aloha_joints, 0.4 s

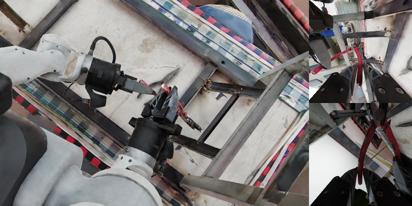R joints -143 -81 78 -117 134 7 25, 285 -147 857, 100 4 -9, -9 73 -68, 13. L joints 87 -61 -42 -86 100 -29 19, 290 -96 765, 21 -94 -28, 17 32 -93, 13. Camera 51 -234 1721, 22 11 -97, 47 -88 0
[1.522, -1.072, -0.733, -1.503, 1.740, -0.502, 0.339, 0.16, -2.492, -1.417, 1.367, -2.034, 2.336, 0.127, 0.434, 0.16]

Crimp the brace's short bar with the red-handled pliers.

[1.522, -1.067, -0.730, -1.501, 1.747, -0.502, 0.322, 0.00, -2.492, -1.416, 1.374, -2.036, 2.335, 0.134, 0.443, 0.00]
